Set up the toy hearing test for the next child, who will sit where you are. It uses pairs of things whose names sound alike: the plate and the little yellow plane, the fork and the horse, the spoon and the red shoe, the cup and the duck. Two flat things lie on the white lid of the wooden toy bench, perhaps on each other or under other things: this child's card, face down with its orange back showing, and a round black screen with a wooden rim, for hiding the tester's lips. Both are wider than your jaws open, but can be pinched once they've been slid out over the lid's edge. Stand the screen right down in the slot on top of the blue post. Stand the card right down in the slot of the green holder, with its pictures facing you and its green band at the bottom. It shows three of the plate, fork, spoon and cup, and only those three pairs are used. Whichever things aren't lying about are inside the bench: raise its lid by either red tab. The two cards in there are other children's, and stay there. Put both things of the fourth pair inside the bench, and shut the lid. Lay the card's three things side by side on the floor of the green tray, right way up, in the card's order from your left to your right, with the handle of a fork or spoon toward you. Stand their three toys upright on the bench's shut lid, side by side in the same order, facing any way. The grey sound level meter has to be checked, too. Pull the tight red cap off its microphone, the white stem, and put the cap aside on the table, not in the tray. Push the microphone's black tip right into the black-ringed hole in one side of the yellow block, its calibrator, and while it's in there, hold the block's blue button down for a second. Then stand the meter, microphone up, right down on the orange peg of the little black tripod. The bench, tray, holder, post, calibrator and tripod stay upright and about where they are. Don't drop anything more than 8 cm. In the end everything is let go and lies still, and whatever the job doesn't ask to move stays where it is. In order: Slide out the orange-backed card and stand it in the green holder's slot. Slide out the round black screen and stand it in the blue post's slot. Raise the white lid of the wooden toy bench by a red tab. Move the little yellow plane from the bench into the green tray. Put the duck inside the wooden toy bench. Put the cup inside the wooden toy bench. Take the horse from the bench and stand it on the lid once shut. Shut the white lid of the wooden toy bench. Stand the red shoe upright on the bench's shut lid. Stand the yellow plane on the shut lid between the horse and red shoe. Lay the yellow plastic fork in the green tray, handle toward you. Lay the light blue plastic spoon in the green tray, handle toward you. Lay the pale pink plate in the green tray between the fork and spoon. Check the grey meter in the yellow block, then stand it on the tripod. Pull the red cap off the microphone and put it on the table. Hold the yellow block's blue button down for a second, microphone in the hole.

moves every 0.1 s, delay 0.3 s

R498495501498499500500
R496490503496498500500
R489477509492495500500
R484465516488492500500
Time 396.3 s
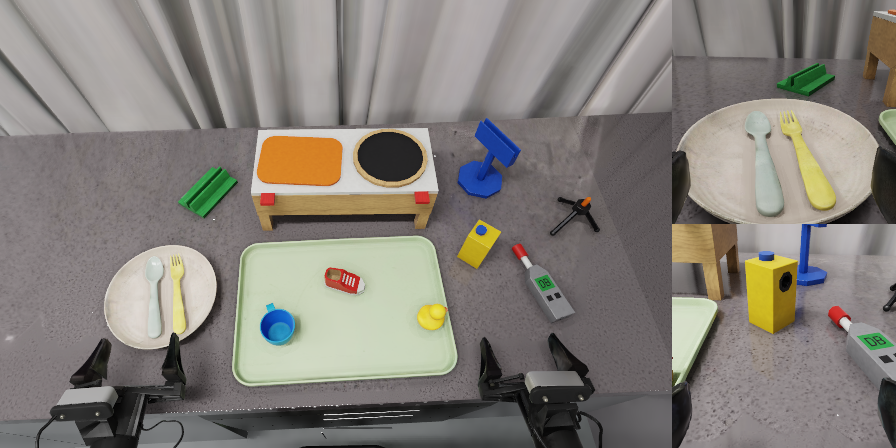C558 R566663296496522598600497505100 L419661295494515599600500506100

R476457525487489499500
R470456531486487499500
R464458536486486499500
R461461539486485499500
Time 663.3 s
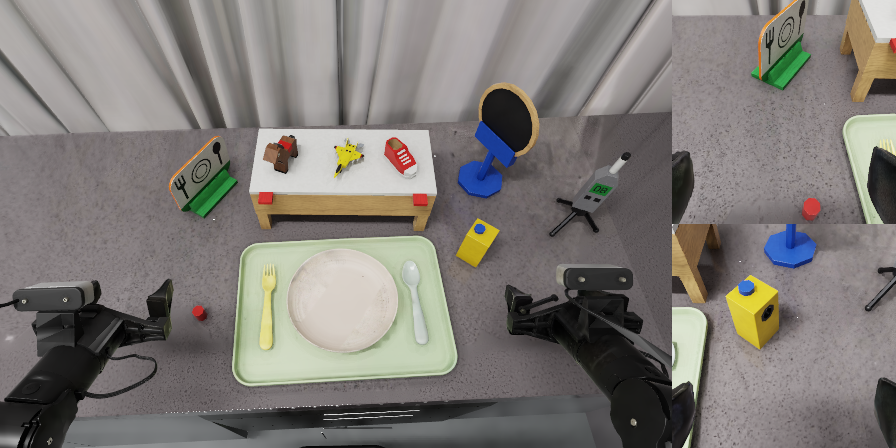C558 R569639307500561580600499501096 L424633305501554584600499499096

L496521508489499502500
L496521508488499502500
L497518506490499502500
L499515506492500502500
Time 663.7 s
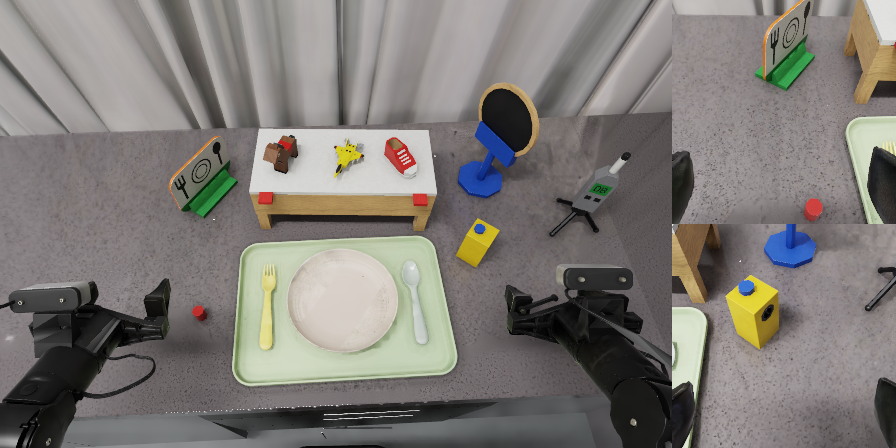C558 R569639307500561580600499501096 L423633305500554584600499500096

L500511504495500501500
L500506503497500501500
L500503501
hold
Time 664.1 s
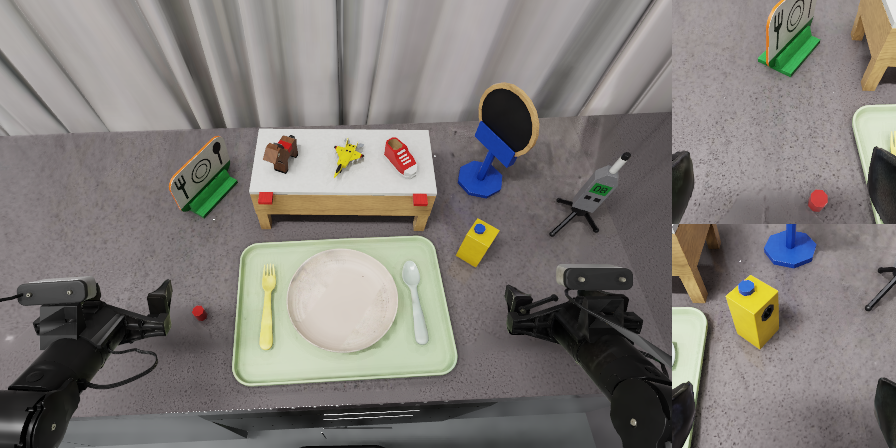C558 R569639307500561580600499501096 L423637306499560580600500501096

hold
hold
hold
hold
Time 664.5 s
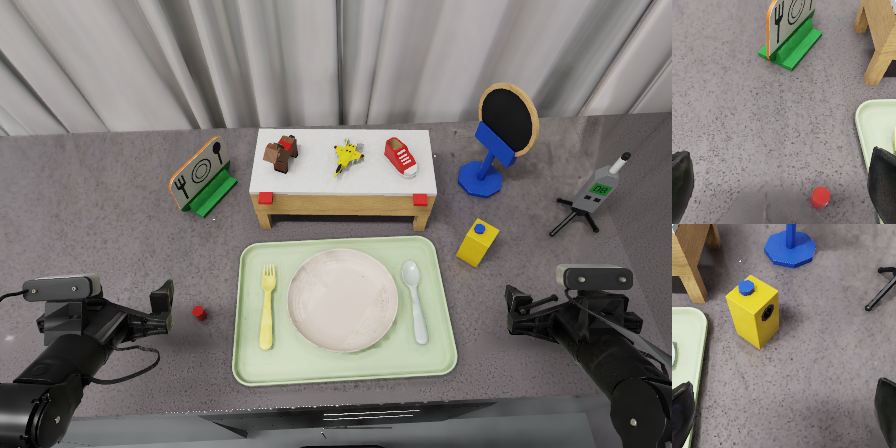C558 R569639307500561580600499501096 L423638307499561579600500501096

hold
hold
hold
hold
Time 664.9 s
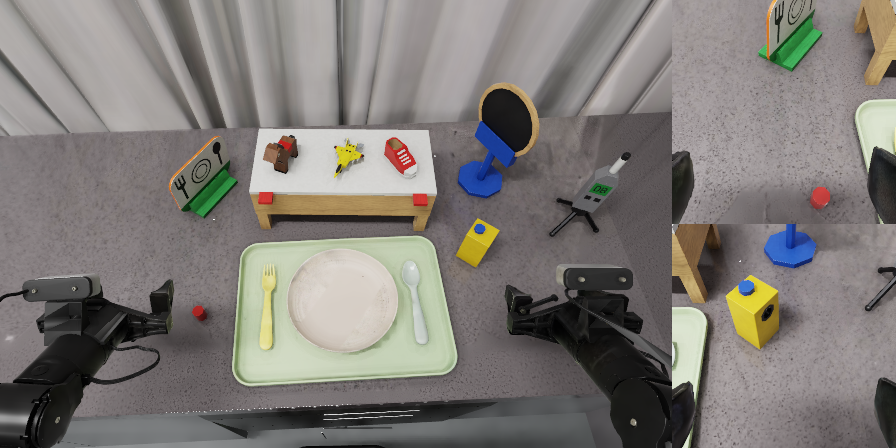C558 R569639307500561580600499501097 L423638307499561579600500501096

hold
hold
hold
hold
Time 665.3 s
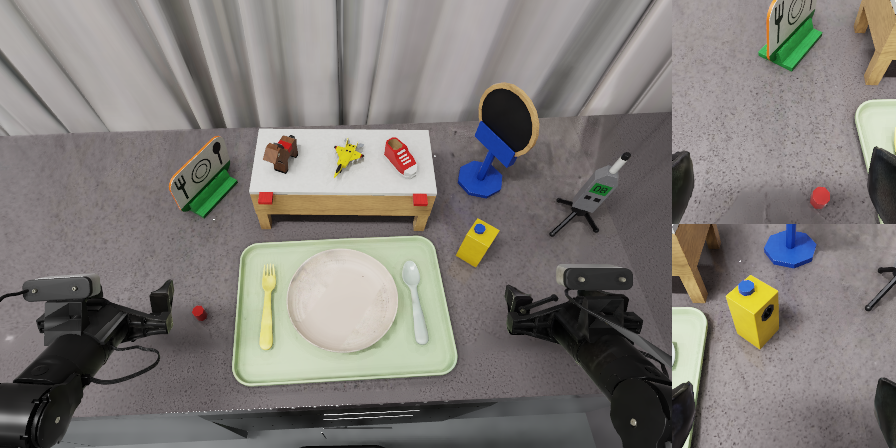C558 R569639307500561580600499501097 L423638307499561579600500501096

hold
hold
hold
hold
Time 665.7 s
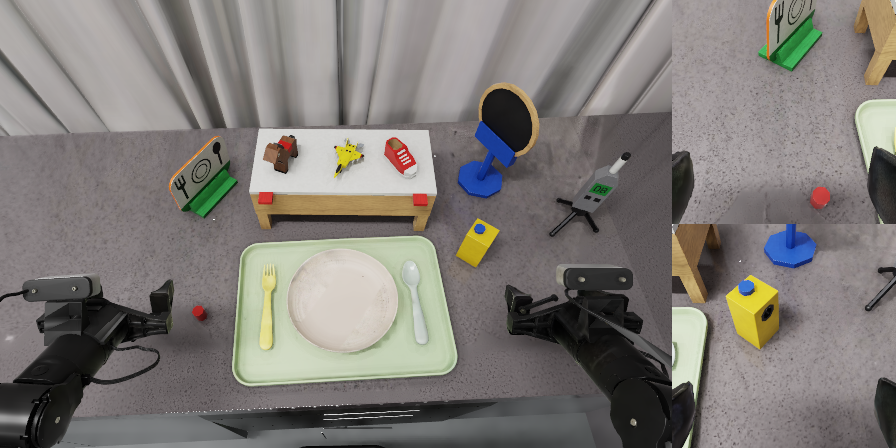C558 R569639307500561580600499501097 L423638307499561579600500501096

done
